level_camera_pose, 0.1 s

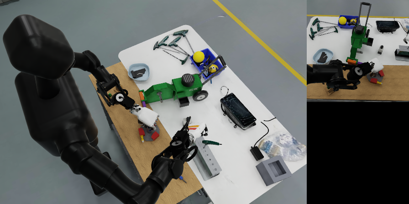R 201 1085 429, 8 100 1, 31 -3 95, 25, tips -40 128 184, -44 175 203, -47 126 145, -65 132 133, -87 137 128. L -23 1213 537, 3 96 -27, 91 -14 -39, 24, tips 36 108 196, 39 168 208, 41 119 149, 61 124 139, 84 127 136. Camera 1270, 0 86 50, 100 0 0
R550771357508600501531497595025t500500500i500500500m500500500r500500500l500500500 L494803384503596473591486461024t500500500i500500500m500500500r500500500l500500500

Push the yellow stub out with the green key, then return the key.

R554769357511599499528498596032 L494803384503596473591486461000
